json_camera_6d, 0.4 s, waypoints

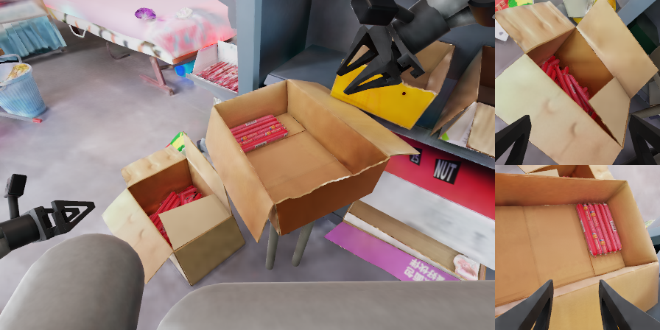R 169 -144 412, -60 40 69, -14 -90 41, 39. L -384 102 564, 52 -24 82, 78 -25 -57, 85. Base. Camera 864, 0 -69 -72
{"right": {"position": [0.169, -0.144, 0.412], "rotation": [-0.789, -0.146, -0.597, -0.140, -0.903, 0.406], "gripper": 0.039}, "left": {"position": [-0.384, 0.102, 0.564], "rotation": [-0.345, -0.937, -0.060, 0.782, -0.252, -0.570], "gripper": 0.085}, "base": [0.000, 0.000, 0.000]}

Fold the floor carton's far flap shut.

{"right": {"position": [0.169, -0.144, 0.412], "rotation": [-0.790, -0.146, -0.596, -0.139, -0.903, 0.406], "gripper": 0.040}, "left": {"position": [-0.384, 0.103, 0.564], "rotation": [-0.346, -0.936, -0.060, 0.782, -0.253, -0.570], "gripper": 0.086}, "base": [0.003, 0.017, -0.040]}
